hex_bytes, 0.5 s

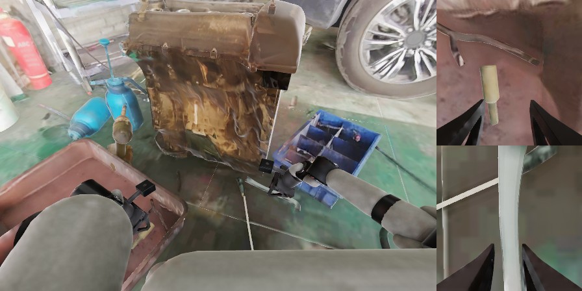R 182 672 434, -44 89 11, 35 6 94, 26. L -247 645 304, 27 95 13, 78 -14 -60, 44. Base. Camera 746, -1 71 71, 100 2 0

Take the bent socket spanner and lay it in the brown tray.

A16666663952BA891AFFFA3C9F86CE598B2491A7F8800800800
